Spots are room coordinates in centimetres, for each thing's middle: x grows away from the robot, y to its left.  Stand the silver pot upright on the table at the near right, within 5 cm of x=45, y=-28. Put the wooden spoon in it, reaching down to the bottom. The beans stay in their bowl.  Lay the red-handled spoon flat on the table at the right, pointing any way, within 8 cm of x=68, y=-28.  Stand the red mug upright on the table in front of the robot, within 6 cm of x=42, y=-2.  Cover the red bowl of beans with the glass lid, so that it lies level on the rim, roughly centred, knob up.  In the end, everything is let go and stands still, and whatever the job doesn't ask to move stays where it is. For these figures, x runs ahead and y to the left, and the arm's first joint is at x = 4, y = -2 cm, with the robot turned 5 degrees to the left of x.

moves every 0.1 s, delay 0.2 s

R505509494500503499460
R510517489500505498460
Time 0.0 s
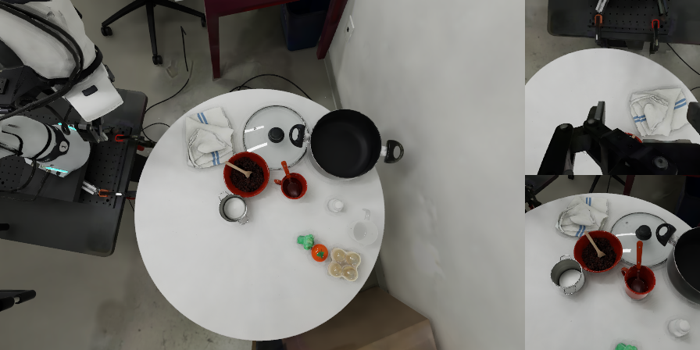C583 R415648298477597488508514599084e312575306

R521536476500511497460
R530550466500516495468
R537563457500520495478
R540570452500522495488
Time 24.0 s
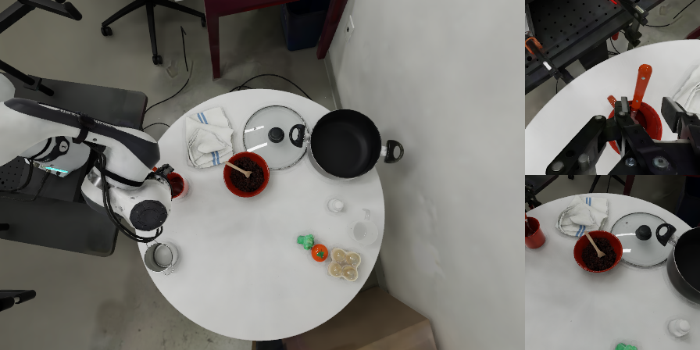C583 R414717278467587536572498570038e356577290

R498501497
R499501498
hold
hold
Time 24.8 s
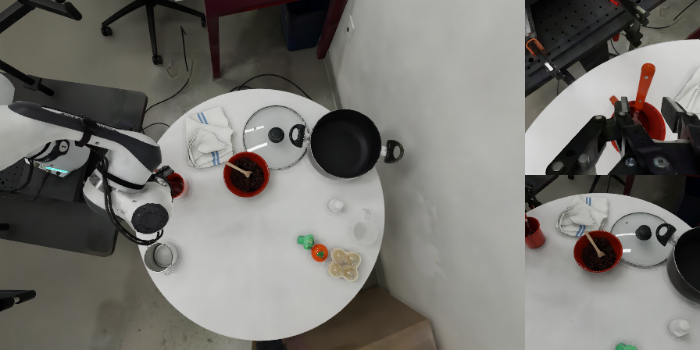C583 R414718277466587537572499569038e357578289

R499509505499502501500
R499519512499504501500
R496530516499504500500
R493539519499503499500
R491538517
R491533515
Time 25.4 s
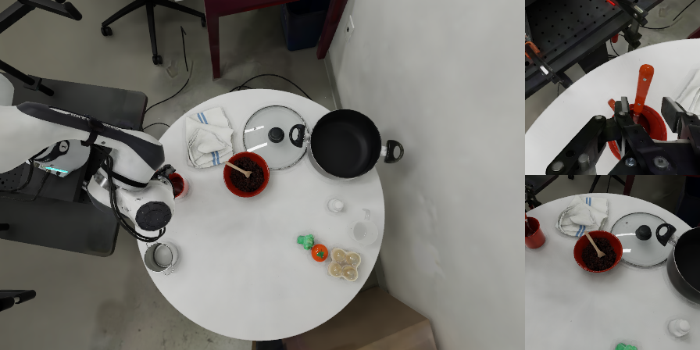C583 R413723280465586537574500568038e360579289

R495521510499501498462
R498511506499501497462
R500505504500501497465
R500502504500501497475
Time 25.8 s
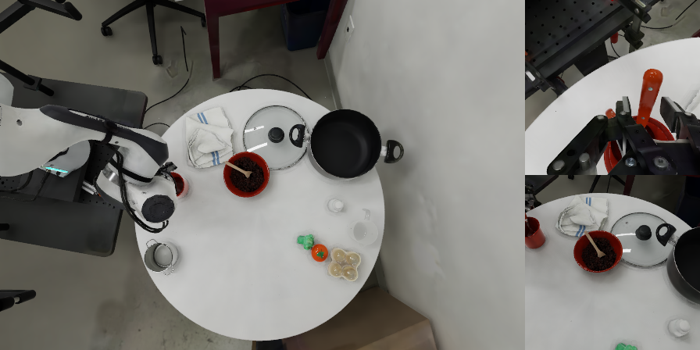C583 R411731283464586537574502567026e364581288

R500502504500501497485
R500502503500501497486
R499502503500500497486
R498502502499500497486
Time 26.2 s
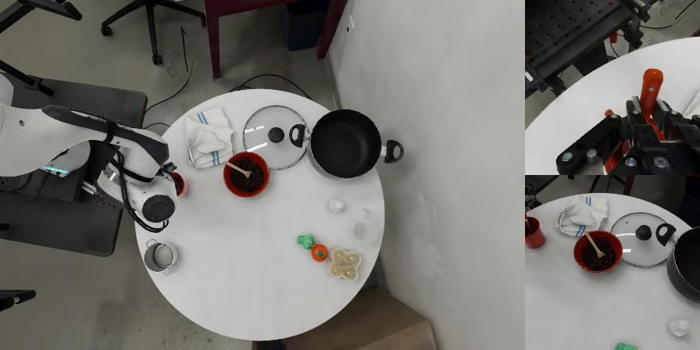C583 R411731283465586538575501567015e365581288

R498502502
R498502501
R498502501
R499501501
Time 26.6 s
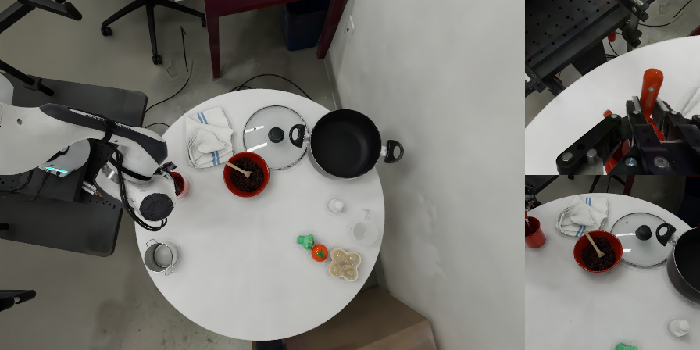C583 R411731283466586537575501566015e364581288

R496490503
R493478505
R488458509
R483439512
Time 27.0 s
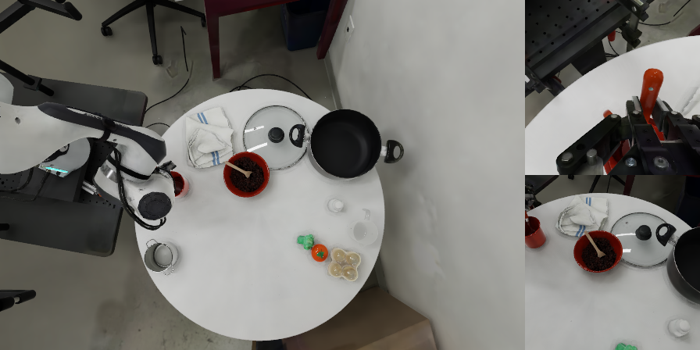C583 R411730284467587537575500567015e361580289

R480424513
R478416512497501499490
R491425491491502496490
R504437472485504493490
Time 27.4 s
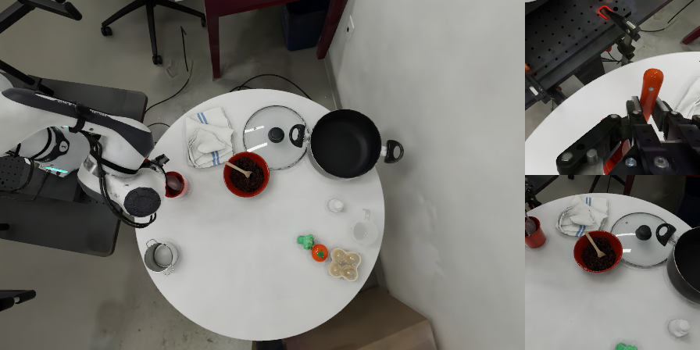C583 R409714288468587539575497566015e349575293

R519459452483505493490
R528478439483505493490
R537495430483505493490
R544506425483505494490
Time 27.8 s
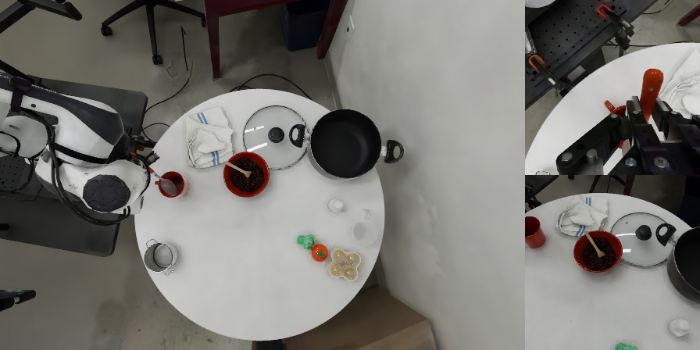C583 R414699279480594528577498563015e335573297

R546518425483506494490
R547526425483506495490
R545536427484506495490
R543542429484505495490
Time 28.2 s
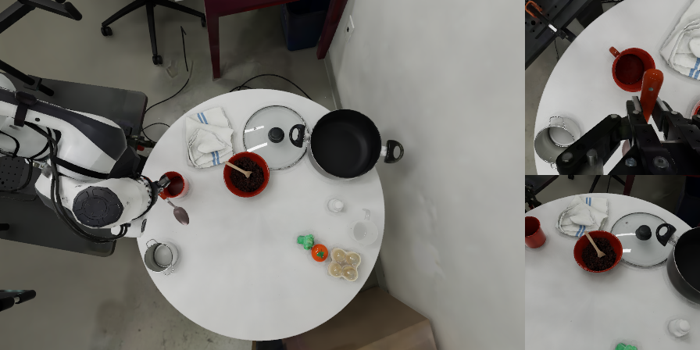C583 R427702259492599512581499559015e341574294

R542547430484505495490
R541549431484505494490
R542550432484505494490
R542551432484505494490
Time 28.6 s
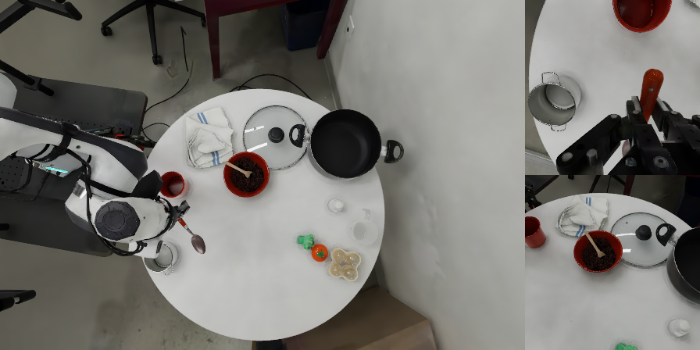C583 R439714241502600497584500554015e355578287

R542552433484505494490
R543554433484505494490
R542557437484505493490
R541560441484504493490
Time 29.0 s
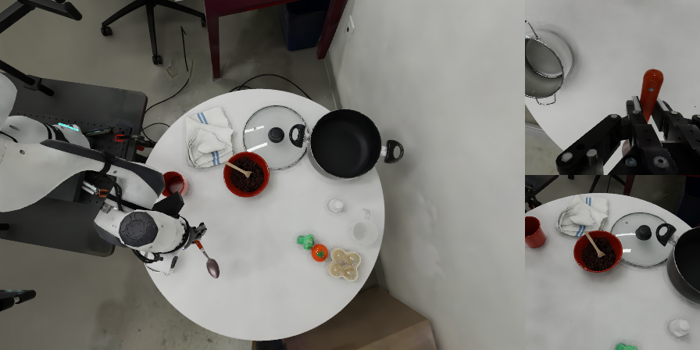C583 R449728223511598482587499549015e371588280

R535553451486503495490
R530544460488502496490
R523527472491501498490
R517513481494500500490
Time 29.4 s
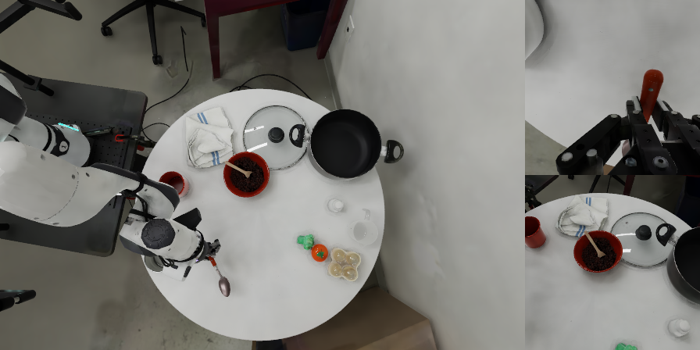C583 R457744210517594470589498545015e386600276

R512504487496499501490
R508499490497499501490
R505498491497499501490
R503499492497499502490
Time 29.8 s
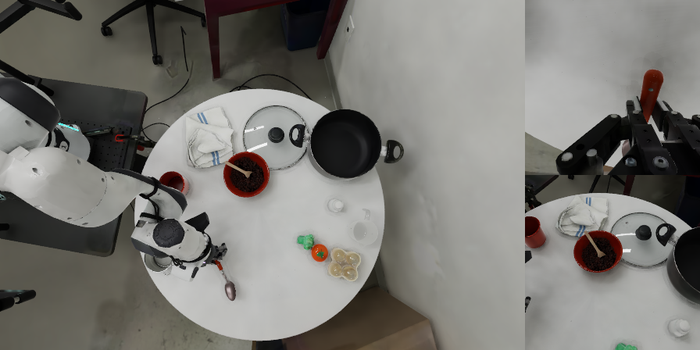C583 R460747207519593467590498544015e392607276

R503501494
R502502497
R501503499
R499502500
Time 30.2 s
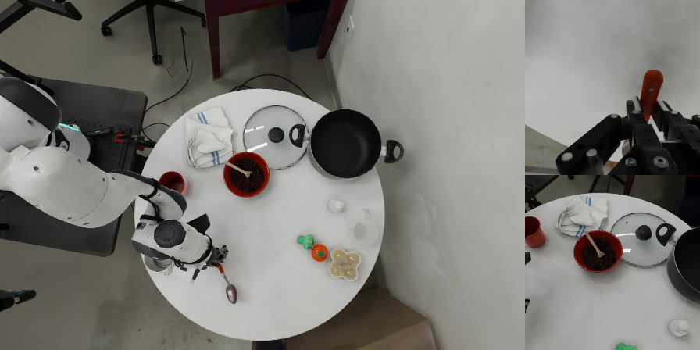C583 R461746205519592465589499545015e392607276

hold
hold
hold
hold
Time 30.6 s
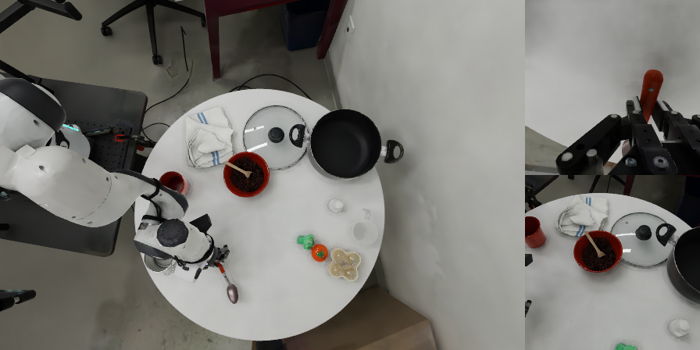C583 R461747205517592465589500545015e393608277

hold
hold
hold
hold
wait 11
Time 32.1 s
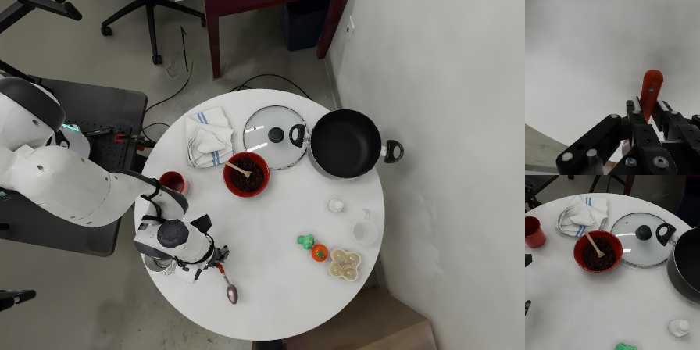C583 R461747205517592465589501545015e393608277

R501509499
R504518498
R504523498
R505528497
R507524495
R509518493
R510512492499500497516
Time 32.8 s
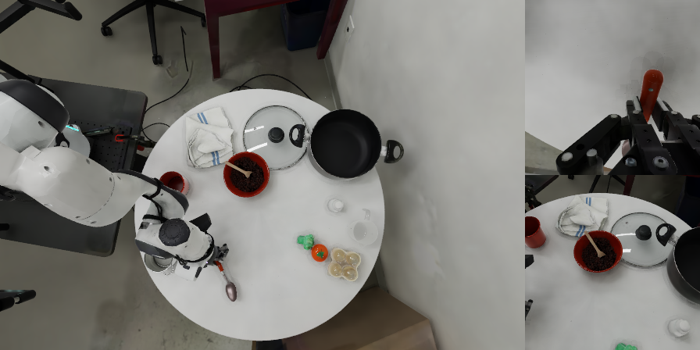C583 R460751206515593465589502545015e394610277

R511509493499500497516
R510507493499500497516
R508507494500500497508
R504496496
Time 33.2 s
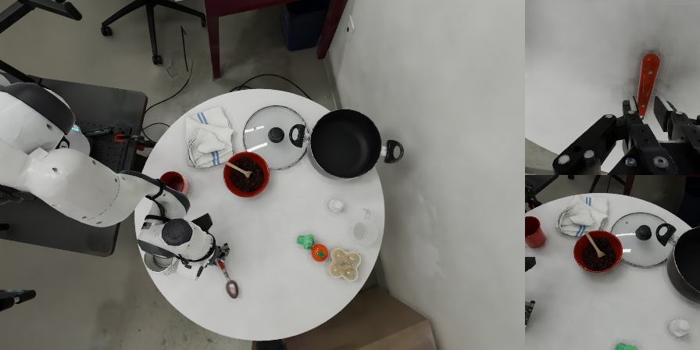C583 R461753205516592465589502545031e395612276

R500484499
R496461507
R493442515
R492441540502494502500
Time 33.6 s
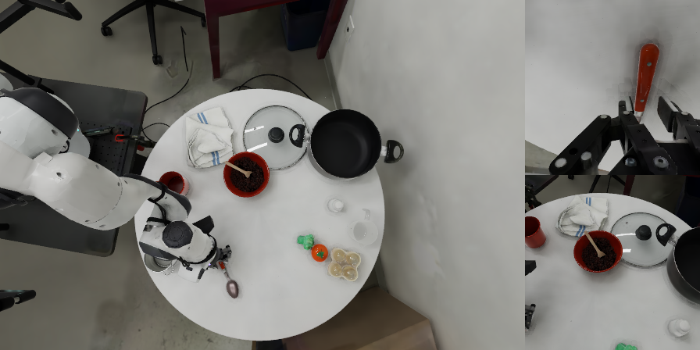C583 R463752203518592464589500545031e394611276

R488447564503488506500
R488463586505482508500
R488477597505479509500
R488485599505478509500
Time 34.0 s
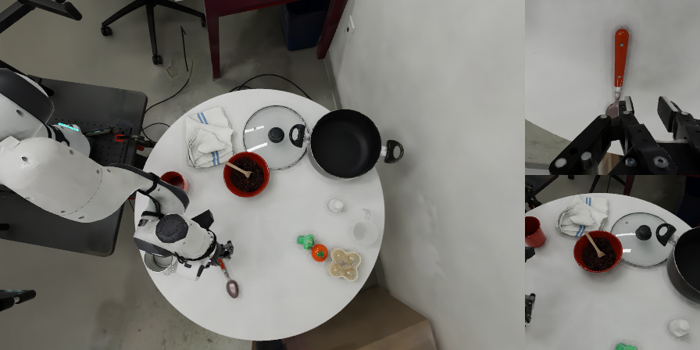C583 R467738214522592467586498552031e389602281

R488489597505478509500
R489489594504478509500
R490488592504478509500
R491487590504477508500
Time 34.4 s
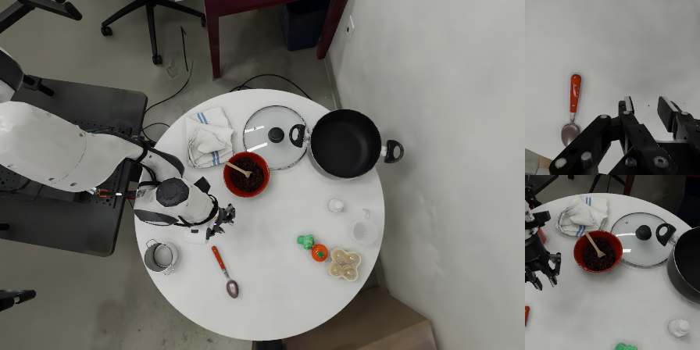C583 R470736243523594476573499568031e385595288

R491487589503477508500
R491487582503478508500
R490488577502479508500
R489489560501483507500
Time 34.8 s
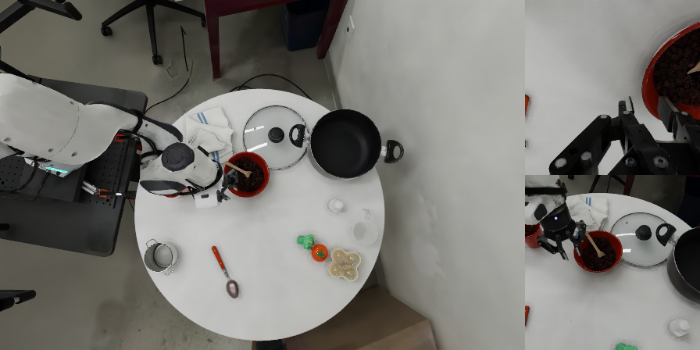C583 R473735271523596486557498582031e382592293

R487490545501487506500
R486492524500492505500
R486493510499495504500
R485494502499497504500
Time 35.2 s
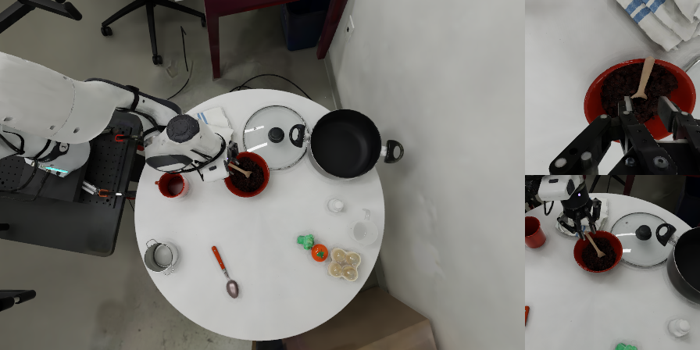C583 R474733288522597491545498589031e381591296

R485494501499497504500
R485494501499498504500
R486494501499498504500
R487494502499498503500
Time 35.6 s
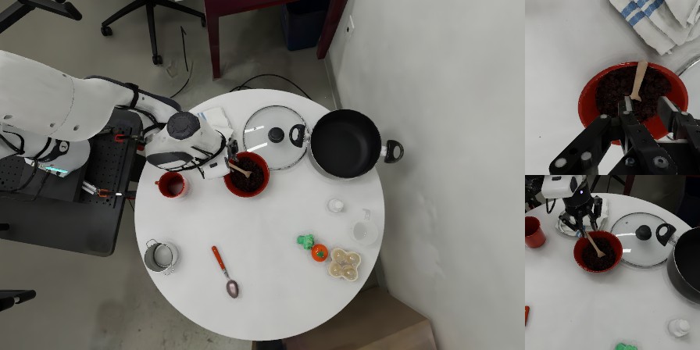C583 R474734288521597491544499590031e381590296

R490495502
R493497502
R496499500
hold
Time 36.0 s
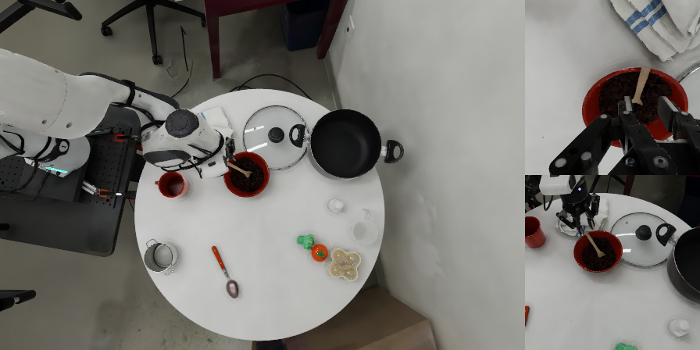C583 R471732288519598491542500591031e379589296

R501501498
R502502499
R502501500
R502501500
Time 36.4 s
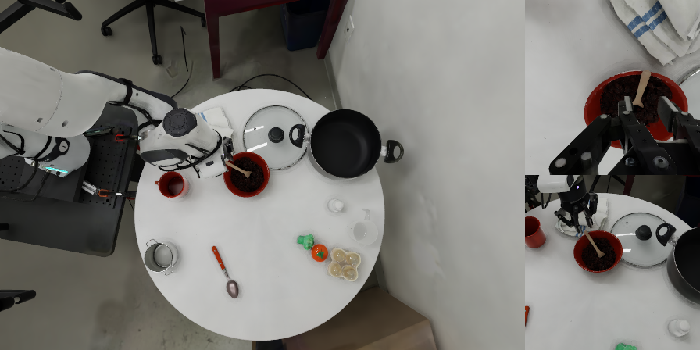C583 R470732288518598491542501591031e378588297

R502501500
R502501500
R502501500
R502501500
R502501500
R502501500
R502501500
R502501500
R502501500
R502501500
R507513500
R511525500500501499500
R517538500
R521547501
R519544500
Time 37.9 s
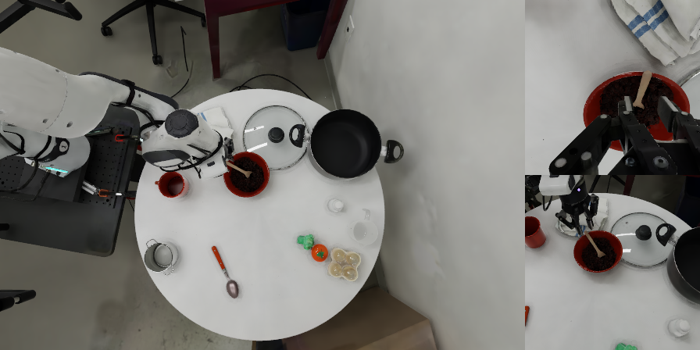C583 R471735288518598491542501591031e382591297

R517538500
R513524499500502499470
R510512499500502499470
R507503500500502499472
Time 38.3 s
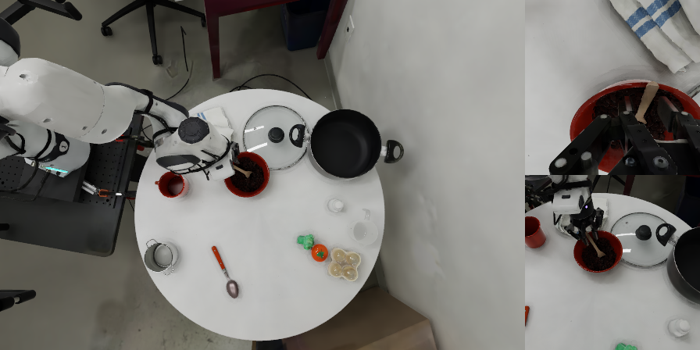C583 R475747288518598491542501591028e389598297

R505500501500502498483
R503499501501502499488
R502500501501502499488
R502500501500501499488
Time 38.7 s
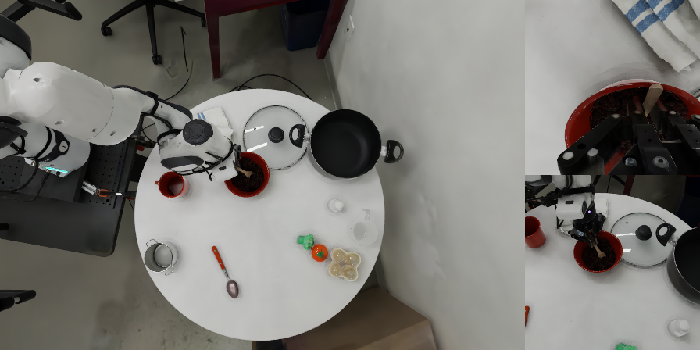C583 R476748288518598491543501590012e391600297

hold
hold
hold
hold
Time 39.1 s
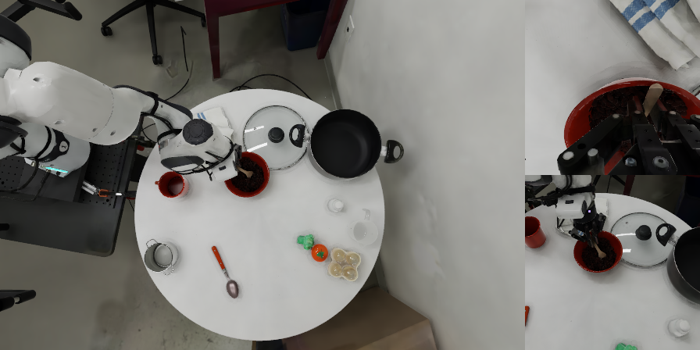C583 R476748288519598491544500590012e391600297

R497492500501500503490
R495483500503500506490
R493464500508500517490
R491446499513499527490
R492433497518499533490
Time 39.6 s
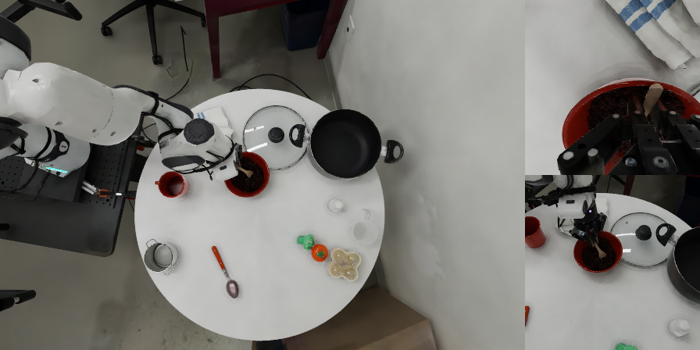C583 R476747289513599492545501589012e390599295

R492430497521498536490
R483440490519498531490
R475453484517499524490
R461473468513501515490
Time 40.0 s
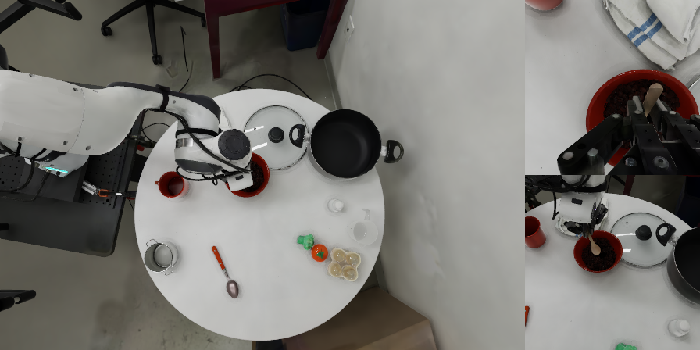C583 R472727284479598506546504589012e386596287

R449486455510502509490
R438492446508502504490
R429490442507503502490
R425486443506503501490
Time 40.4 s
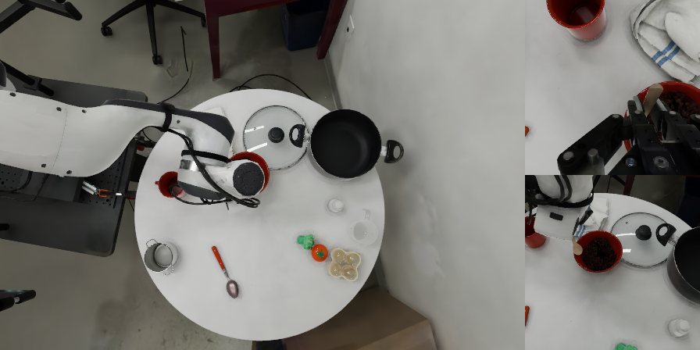C583 R462723269468594513548504588012e383595282

R425483445505503499490
R427484447504503498490
R428485448504503497490
R429487447503503497490
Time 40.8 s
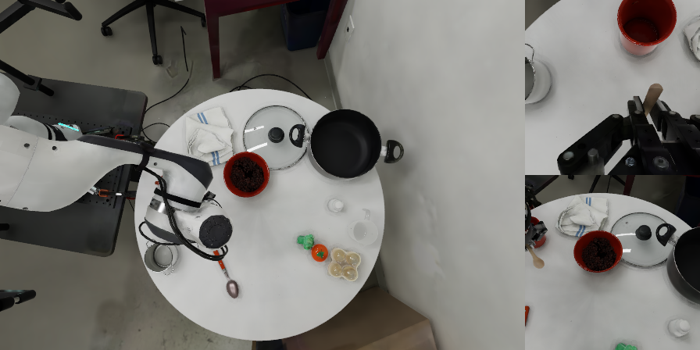C583 R442722247466592517552504585012e375591276

R430489446503503497490
R433490448503502497490
R436490449502501498490
R449491461
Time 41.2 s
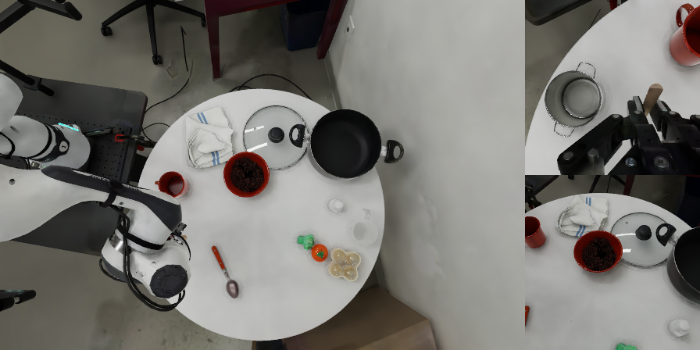C583 R422720227468592520558502582012e367587273

R460492472501499498490
R477493489
R488494500501497498490
R494494506501497498490
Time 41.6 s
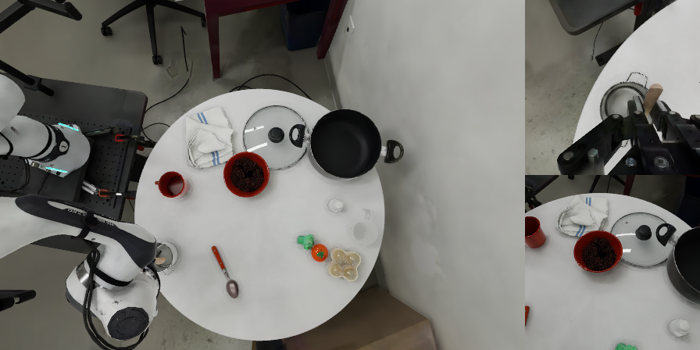C583 R409719214469593522560502580012e363586270

R495494508501497499490
R495494508501497499490
R495494508501497499490
R496495507501497499490
R497496505
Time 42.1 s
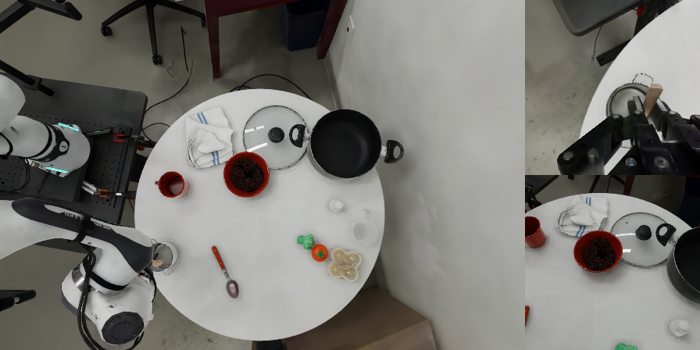C583 R408719214469593522560501580012e362586270

R498497503
hold
hold
R500502498
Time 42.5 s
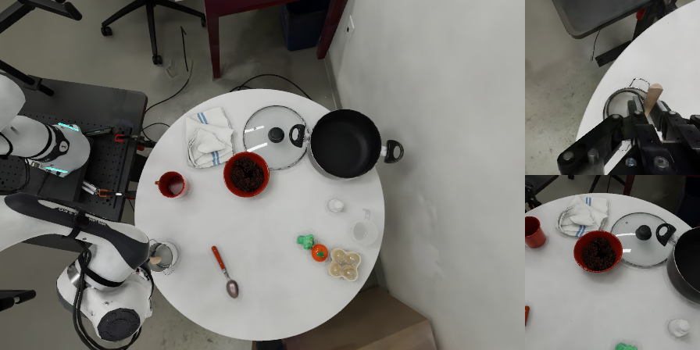C583 R407717216469593522558500582012e360584271

R501502498
R501502498
R501502498
R501502498
R501502499
R501502499
R501502499
R501502499
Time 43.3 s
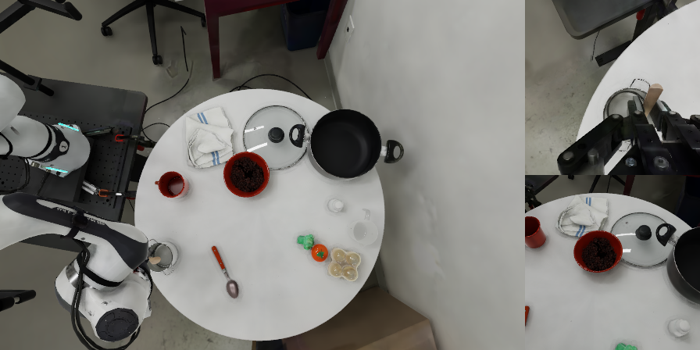C583 R407717216469593522558500582012e360584271

hold
hold
hold
R501499499
R501499499
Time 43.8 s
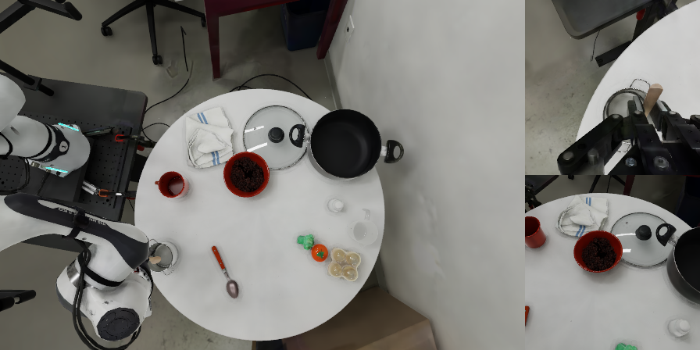C583 R407718215469593522558500582012e361585270

R502509498
R502519497
R502533497
R502543497
R502545497
R503543497
R503533497
